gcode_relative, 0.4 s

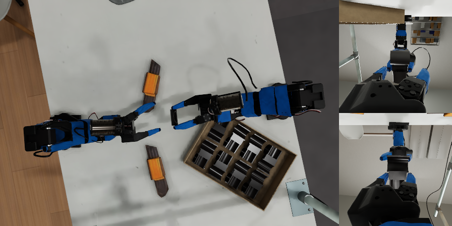R 3 -11 145, 4 100 -2, -100 4 -1, 40. L -8 45 122, -6 -100 0, 100 -6 0, 58. Camera 1 4 710, 2 0 -100, -14 -99 -1

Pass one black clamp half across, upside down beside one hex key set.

T1 G91 G1 X0.3 Y0.6 Z1.5 A1.0 B0.0 C-0.4 S17.6
T2 G91 G1 X0.0 Y0.0 Z0.0 A0.0 B0.0 C0.0 S57.7
